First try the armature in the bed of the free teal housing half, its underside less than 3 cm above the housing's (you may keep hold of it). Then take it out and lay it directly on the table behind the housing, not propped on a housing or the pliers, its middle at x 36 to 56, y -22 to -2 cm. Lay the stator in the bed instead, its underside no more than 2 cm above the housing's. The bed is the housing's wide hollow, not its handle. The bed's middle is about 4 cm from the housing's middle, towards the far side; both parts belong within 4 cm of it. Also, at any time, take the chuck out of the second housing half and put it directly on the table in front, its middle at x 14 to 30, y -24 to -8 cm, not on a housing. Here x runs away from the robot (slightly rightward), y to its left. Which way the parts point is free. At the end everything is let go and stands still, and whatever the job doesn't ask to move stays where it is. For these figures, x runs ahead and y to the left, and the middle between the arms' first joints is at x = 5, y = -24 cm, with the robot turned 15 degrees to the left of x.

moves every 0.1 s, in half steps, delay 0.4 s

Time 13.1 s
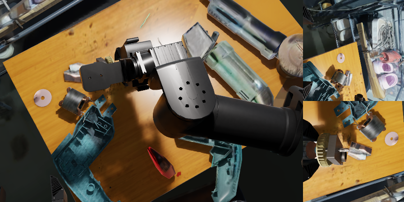C581 R483740309470593520479473594031e572682259 L436726250482558579598501522095e470658124

R500552502e498500500
R504544499e501498504
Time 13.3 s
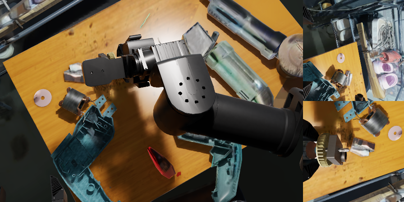C581 R484744312470593521483473595031e571683258 L436726250482558579598501522095e470658124

R505528503
R501510504502500500518
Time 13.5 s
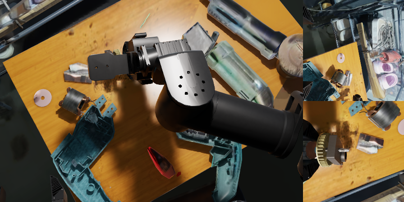C581 R485748314471593522485473595031e570683257 L436726250482558579598501522095e470658124

R500504500500500500518
R500500500500500500516
